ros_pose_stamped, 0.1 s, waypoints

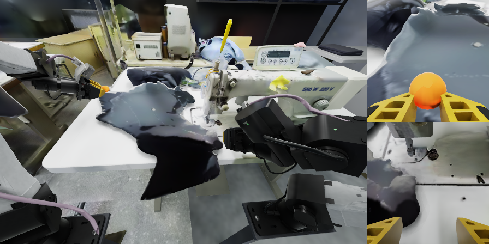R 203 -199 107, 78 0 -63, -1 -100 -1, 48. L 469 310 137, 52 -72 -47, -83 -55 -9, 19. Camera -74 2 428, 74 -7 -67, -7 -100 2
right_pose: {position: {x: 0.2033, y: -0.1989, z: 0.1067}, orientation: {x: -0.902, y: 0.009, z: -0.432, w: 0.003}}
right_gripper: {position: 0.0485}
left_pose: {position: {x: 0.4687, y: 0.3096, z: 0.1375}, orientation: {x: 0.743, y: -0.427, z: 0.471, w: 0.212}}
left_gripper: {position: 0.0191}

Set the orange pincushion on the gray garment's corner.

right_pose: {position: {x: 0.2140, y: -0.2444, z: 0.1036}, orientation: {x: -0.878, y: 0.180, z: -0.437, w: -0.072}}
right_gripper: {position: 0.0488}
left_pose: {position: {x: 0.5139, y: 0.3734, z: 0.1107}, orientation: {x: 0.801, y: -0.309, z: 0.477, w: 0.186}}
left_gripper: {position: 0.0151}
